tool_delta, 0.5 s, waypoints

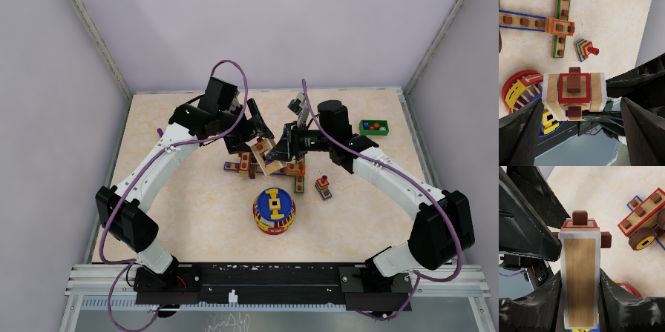R 40 723 457, -89 37 28, 46 64 61, 31. L 0 695 482, 57 72 40, 76 -65 8, 78. Camera 959, -3 87 50, 100 4 0

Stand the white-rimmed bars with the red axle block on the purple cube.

R500501500499500500487 L489492532503500499501
